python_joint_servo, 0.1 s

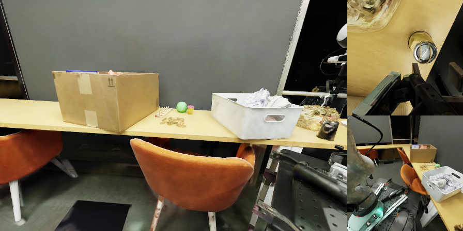R joints -80 21 9 -112 -4 134 -129, 199 -581 190, 0 0 -100, -87 50 0, 45. Camera 348 417 292, 63 -71 -31, -74 -68 5
arm.servo_j([-1.393, 0.375, 0.163, -1.958, -0.070, 2.333, -2.249])
arm.gripper.move(0.045)

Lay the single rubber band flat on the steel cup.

arm.servo_j([-1.397, 0.372, 0.165, -1.961, -0.067, 2.333, -2.257])
